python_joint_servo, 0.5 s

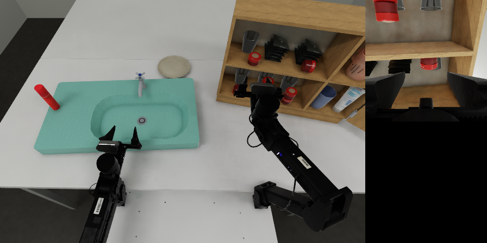R joints 19 62 50 14 27 -1, 370 -247 267, 99 -11 3, 11 99 1, 74. L joints -5 2 0 5 -1 -4, 241 275 106, 99 -9 6, 10 99 -8, 88. Camera -193 29 837, 54 1 -84, 1 -100 0
right.servo_j([0.339, 1.083, 0.869, 0.239, 0.473, -0.020])
right.gripper.move(0.074)
left.servo_j([-0.081, 0.040, -0.001, 0.090, -0.015, -0.075])
left.gripper.move(0.088)

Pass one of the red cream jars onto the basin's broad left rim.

right.servo_j([0.317, 1.270, 1.088, 0.179, 0.477, -0.020])
